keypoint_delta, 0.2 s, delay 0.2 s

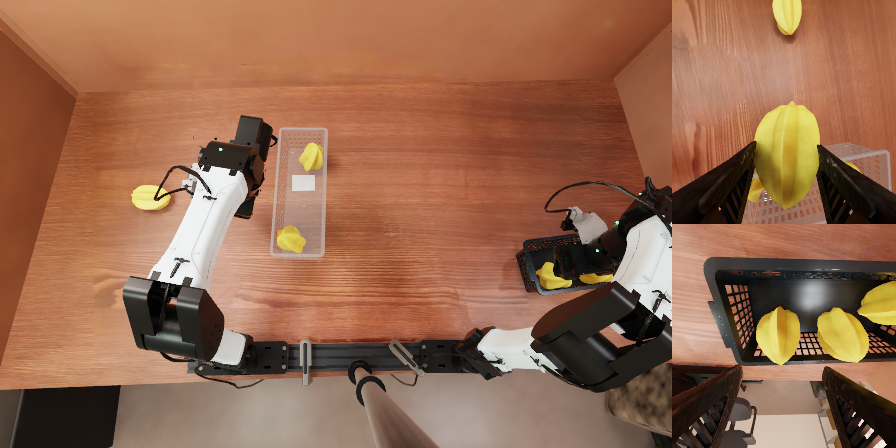R 494 766 149, 7 99 -12, 99 -5 11, 81. L -232 724 302, -38 91 17, 14 -13 98, 59. Camera 896, -2 95 31, 100 2 0

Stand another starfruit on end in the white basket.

R514428404562517563556463489 L563464514620510497645517512
